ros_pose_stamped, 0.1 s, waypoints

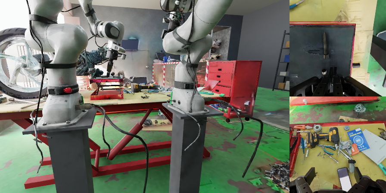R 349 -352 384, 46 1 -89, -1 -100 -2, 90. L 339 113 167, 2 26 -96, -100 7 -1, 5. Camera -685 87 233, 95 -22 -22, -23 -97 0
right_pose: {position: {x: 0.3493, y: -0.3516, z: 0.3839}, orientation: {x: -0.972, y: 0.008, z: -0.236, w: 0.008}}
right_gripper: {position: 0.0896}
left_pose: {position: {x: 0.3394, y: 0.1130, z: 0.1668}, orientation: {x: -0.677, y: 0.724, z: 0.088, w: 0.099}}
left_gripper: {position: 0.0050}

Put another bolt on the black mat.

left_pose: {position: {x: 0.3398, y: 0.1140, z: 0.1688}, orientation: {x: -0.674, y: 0.727, z: 0.088, w: 0.096}}
left_gripper: {position: 0.0184}
